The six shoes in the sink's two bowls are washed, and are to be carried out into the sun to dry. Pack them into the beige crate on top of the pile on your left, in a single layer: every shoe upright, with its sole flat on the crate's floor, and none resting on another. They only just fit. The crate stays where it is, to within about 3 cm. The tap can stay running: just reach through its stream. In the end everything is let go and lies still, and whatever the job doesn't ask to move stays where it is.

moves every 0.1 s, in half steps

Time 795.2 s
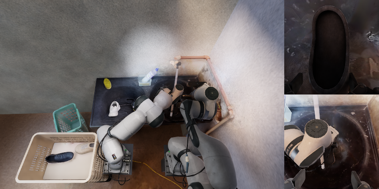C559 R588727381501589546600500497089e574675231 L579828420500599510600499504089e511699339

L514512505506500497500
L512504505504498496500
L510500505504498496500
L510500505504498496500
L510500505504498496500
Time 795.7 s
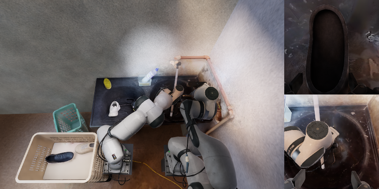C559 R588727381501589546600500497089e574675231 L579829421501599511600499504089e512700339

L508502503
L506502501
hold
hold
hold
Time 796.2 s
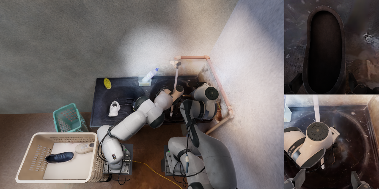C559 R588727381501589546600500497089e574675231 L581829421502599513600498505089e512700339

hold
hold
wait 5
L496500500500500500460
L494500499500500500460
L494500499500500500460
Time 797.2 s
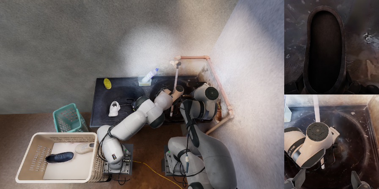C559 R588727381501589546600500497089e574675231 L581829421502599513600498505076e512700339

L494500499500500500460
L494500497500498500460
L494502497498498500460
L494502497498498500460
L494502497498498500460
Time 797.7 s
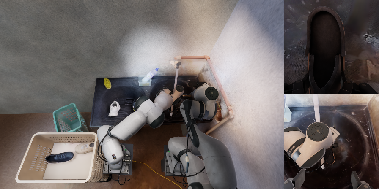C559 R588727381501589546600500497089e574675231 L580829421502599513600498504059e512700339

L494486497
L492472497
L492460497
L492452497
L492458499
L494464497
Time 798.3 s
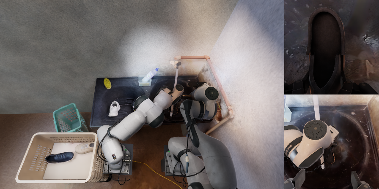C559 R588727381501589546600500497089e574675231 L580826421502599513600497505059e511698338

L496470496
L497476494
L497480494
L498484496
L498492496
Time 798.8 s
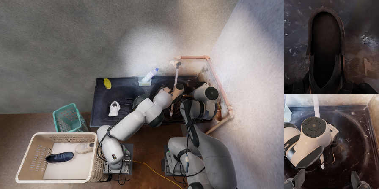C559 R588727381501589546600500497089e574675231 L579823421502599512600497506059e510695338

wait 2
L500504502
hold
L502502504
L502502504
L502502502
L502502502
L502502502
L502502502
L498480500
L492458497
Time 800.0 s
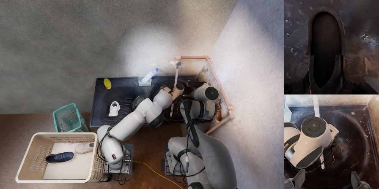C559 R588727381501589546600500497089e574675231 L579822421501599513600498505059e510694337

L481424492
L467396484
L444376474
L425370466494500499490
L410378456492500501490
